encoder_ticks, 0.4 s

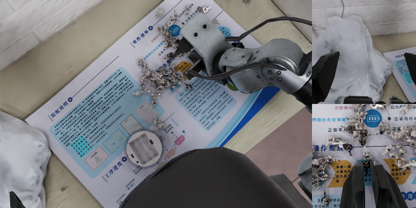R joints -14 -37 3 -23 65 65 -30, 257 -186 14, 57 6 -82, 10 -100 0, 7. L joints 54 60 36 -49 -65 2 3, 220 225 173, 93 -20 -32, -21 -98 0, 82. Camera 115 13 717, 15 -12 -98, -60 -80 0
1891,1630,2082,1781,2793,2790,1710,7,2665,2730,2457,1486,1307,2070,2083,82

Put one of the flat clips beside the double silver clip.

1901,1682,2010,1706,2910,2890,1504,0,2665,2730,2457,1486,1307,2070,2083,82
